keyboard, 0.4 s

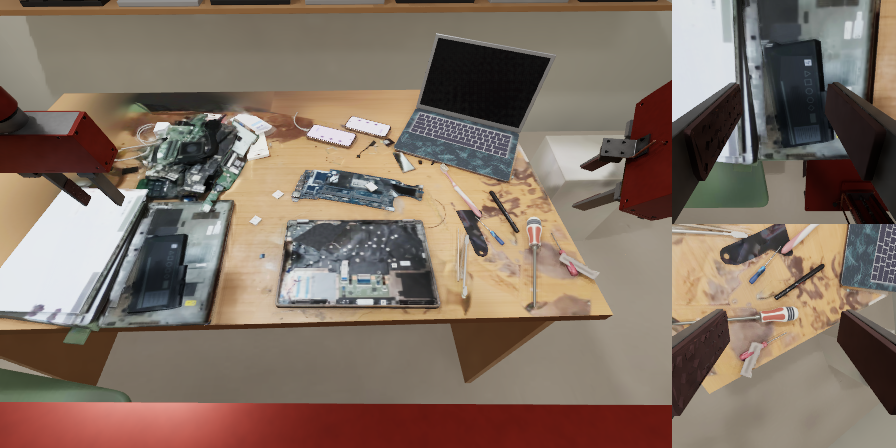R 404 361 370, 0 90 43, 34 -40 85, 65. L -403 397 377, 0 98 18, 100 0 0, 51. Base. Head 0 52. Camera 605, 0 78 63, 100 0 0

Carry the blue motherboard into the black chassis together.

R> x1 L> x1 B 19 -1 -0.1
